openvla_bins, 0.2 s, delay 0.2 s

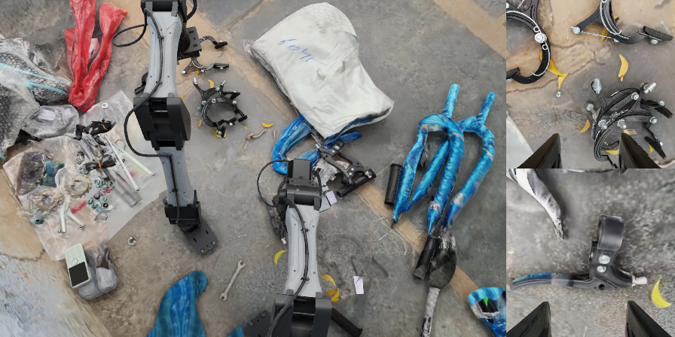R 96 127 977, -2 27 96, 40 88 -24, 49. L -189 -303 991, -3 16 99, 96 -26 7, 39. Camera 1068, 0 -27 -96

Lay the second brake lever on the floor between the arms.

128 128 129 128 128 127 129 128 128 128 128 128 129 105
